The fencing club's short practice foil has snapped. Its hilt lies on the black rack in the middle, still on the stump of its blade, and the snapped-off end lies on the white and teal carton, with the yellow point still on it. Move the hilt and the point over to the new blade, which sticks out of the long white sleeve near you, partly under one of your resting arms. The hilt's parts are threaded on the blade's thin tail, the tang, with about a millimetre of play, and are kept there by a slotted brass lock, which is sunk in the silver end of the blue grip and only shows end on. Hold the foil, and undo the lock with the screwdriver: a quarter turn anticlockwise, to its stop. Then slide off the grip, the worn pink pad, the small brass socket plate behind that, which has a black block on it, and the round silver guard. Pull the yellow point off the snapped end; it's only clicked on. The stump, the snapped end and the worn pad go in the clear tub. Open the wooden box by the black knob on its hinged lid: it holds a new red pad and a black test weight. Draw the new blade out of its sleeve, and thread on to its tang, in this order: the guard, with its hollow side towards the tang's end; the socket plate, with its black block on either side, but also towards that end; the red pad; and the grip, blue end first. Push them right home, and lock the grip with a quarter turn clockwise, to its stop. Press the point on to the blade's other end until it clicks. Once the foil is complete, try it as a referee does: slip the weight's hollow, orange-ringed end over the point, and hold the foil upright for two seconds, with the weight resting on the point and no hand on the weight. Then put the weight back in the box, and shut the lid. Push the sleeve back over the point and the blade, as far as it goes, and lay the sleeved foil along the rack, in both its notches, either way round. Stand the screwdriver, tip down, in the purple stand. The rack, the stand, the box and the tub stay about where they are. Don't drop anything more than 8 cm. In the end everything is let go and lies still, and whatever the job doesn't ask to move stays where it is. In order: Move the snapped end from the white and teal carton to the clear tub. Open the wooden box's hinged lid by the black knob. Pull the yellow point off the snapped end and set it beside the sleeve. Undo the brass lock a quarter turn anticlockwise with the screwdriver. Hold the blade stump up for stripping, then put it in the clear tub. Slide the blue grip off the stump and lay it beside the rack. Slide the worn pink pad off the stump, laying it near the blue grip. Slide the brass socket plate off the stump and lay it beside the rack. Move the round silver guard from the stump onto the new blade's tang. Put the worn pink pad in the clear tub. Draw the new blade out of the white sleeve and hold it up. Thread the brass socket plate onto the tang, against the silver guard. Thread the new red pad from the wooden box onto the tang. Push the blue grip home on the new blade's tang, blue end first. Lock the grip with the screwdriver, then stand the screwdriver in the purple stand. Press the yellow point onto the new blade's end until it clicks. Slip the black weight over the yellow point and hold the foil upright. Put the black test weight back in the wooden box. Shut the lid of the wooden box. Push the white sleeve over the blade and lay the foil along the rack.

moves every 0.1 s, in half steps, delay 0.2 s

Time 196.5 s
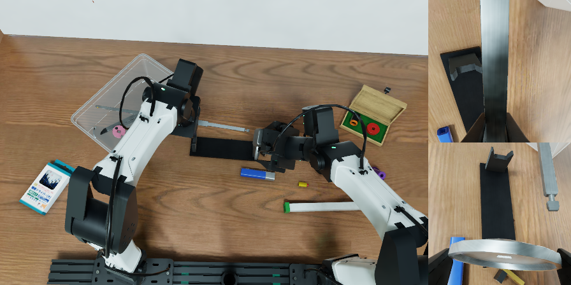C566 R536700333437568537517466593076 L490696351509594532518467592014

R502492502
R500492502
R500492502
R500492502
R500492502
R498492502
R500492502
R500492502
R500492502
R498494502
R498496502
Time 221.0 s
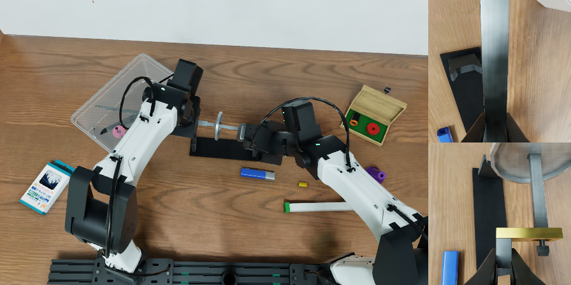C566 R528698336444573539517464592010 L490696351509594532518467592014

R448502511
R448500511
R454500510
R458500510
R476500505
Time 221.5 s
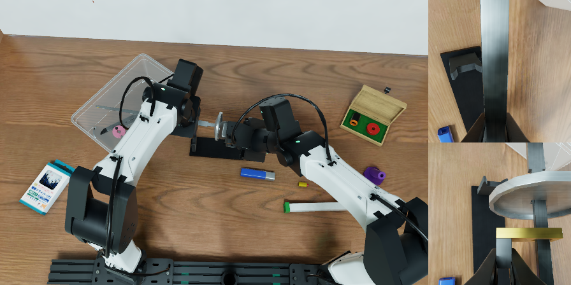C566 R518698338444573539516463592010 L490696351509594532518467592014

R490498502
R500498502500502502514
R500498502500500500512
R500500500500500500509
hold
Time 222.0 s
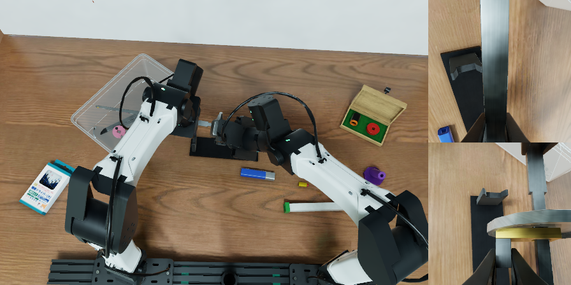C566 R513698339444573540517464591016 L490696351509594532518467593014

R502504498
R502504498
R523492487
R543480476498504498500
R573448474
R597418479504506498500
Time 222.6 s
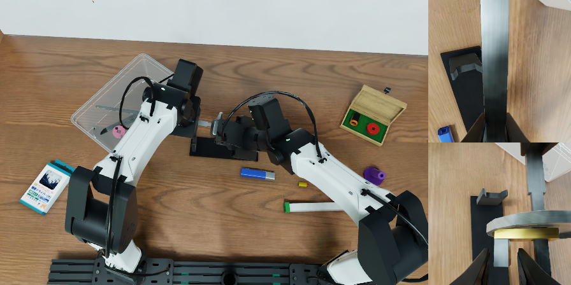C566 R514698338444574539517465592021 L490696351509594532518467593014

R600448497502506494500
R583478516500504490500
R575506524495504488500
R557514519496502490500
R561520521493502488500
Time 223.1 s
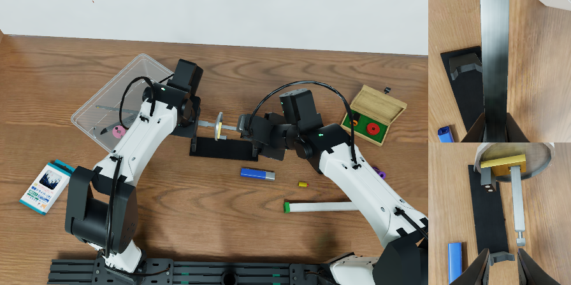C566 R532691336452579539523469592021 L490696351509594532518467592014

R571520520491504486500
R583518528493506484500
R563512523497504486500
R565514523495504484528
R573518522493504482528
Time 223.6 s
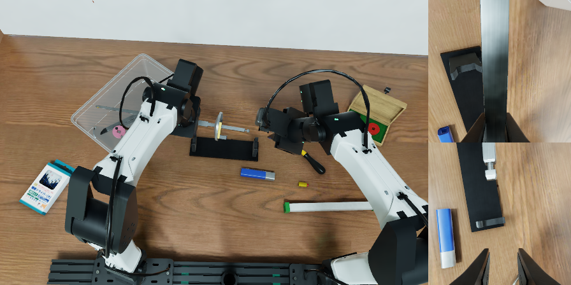C566 R545695340461585535527474593021 L490696351509594532518467592014

R589524528491508480514
R569520521495504484500
R569518521495504484500
R575518520493506482500
R591522525489508479500
